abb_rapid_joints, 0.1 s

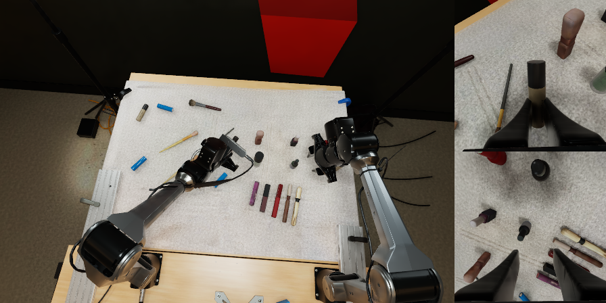R joints 10 91 -78 74 -4 64, 347 -213 143, 11 9 -99, -93 -34 -13, 39. L joints -30 97 -51 5 -1 -4, 402 61 65, 61 -35 -71, -57 -81 -10, 12. Camera 80 47 904, 35 2 -94, 8 -100 1
T_ROB_R: MoveAbsJ [9.9,91.1,-77.6,73.7,-4.5,63.6], vmax, fine, tool0;
T_ROB_R: g_MoveTo 38.9;
T_ROB_L: MoveAbsJ [-29.8,97.0,-51.1,4.6,-0.9,-3.7], vmax, fine, tool0;
T_ROB_L: g_MoveTo 12.1;

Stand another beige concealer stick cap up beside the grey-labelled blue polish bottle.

T_ROB_R: MoveAbsJ [16.2,90.0,-78.8,74.9,-7.1,69.9], vmax, fine, tool0;
T_ROB_R: g_MoveTo 39.0;
T_ROB_L: MoveAbsJ [-34.5,95.4,-40.3,-17.6,-0.2,-3.1], vmax, fine, tool0;
T_ROB_L: g_MoveTo 0.0;
